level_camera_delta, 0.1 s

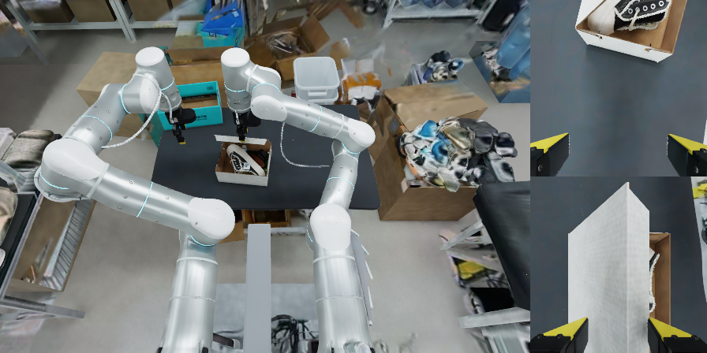R -123 997 846, -1 100 0, -13 0 -99, 50. L -409 996 857, 0 100 0, 12 0 -99, 85. Camera 1266, -2 85 53, 100 2 0

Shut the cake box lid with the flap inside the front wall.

R501502496500500499499 L500500500500500500501
